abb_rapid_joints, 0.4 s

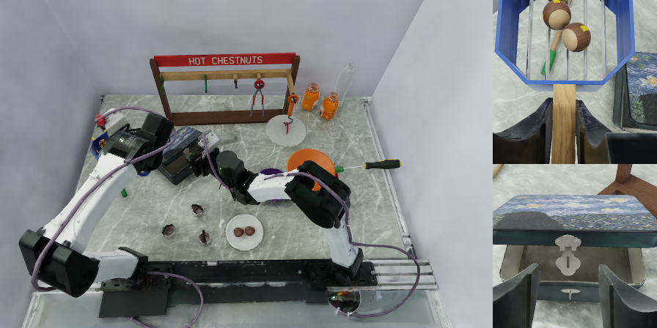R joints 54 119 65 47 8 1, 356 149 138, 70 71 -12, 71 -70 0, 44. L joints -24 73 73 -69 -53 -62, 274 313 248, 53 64 -56, 77 -64 -1, 16. Camera -175 17 953, 52 -4 -85, -2 -100 3
T_ROB_R: MoveAbsJ [54.1,118.6,64.7,46.9,8.3,1.5], vmax, fine, tool0;
T_ROB_R: g_MoveTo 43.9;
T_ROB_L: MoveAbsJ [-23.9,73.1,73.1,-68.9,-52.8,-62.4], vmax, fine, tool0;
T_ROB_L: g_MoveTo 15.9;

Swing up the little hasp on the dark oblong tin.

T_ROB_R: MoveAbsJ [54.6,121.9,62.0,51.7,9.2,1.6], vmax, fine, tool0;
T_ROB_R: g_MoveTo 44.4;
T_ROB_L: g_MoveTo 0.5;
